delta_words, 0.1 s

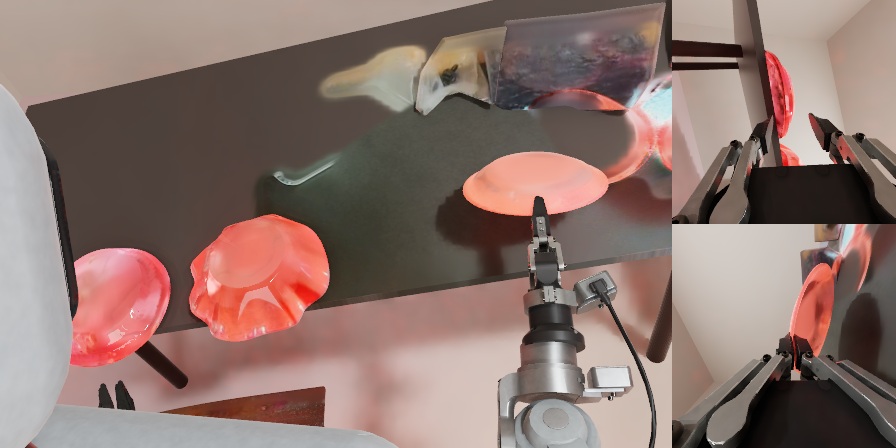R 91 709 514, 8 -14 99, 1 99 14, 5. L -562 853 386, -17 -45 88, 8 -89 -44, 49. Camera 844, -19 79 59, 97 24 0

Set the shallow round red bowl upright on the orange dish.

R right 0 tipnear 1 cw 1 tipright 6 close 5 L left 2 up 2 away 3 tipaway 0 open 1
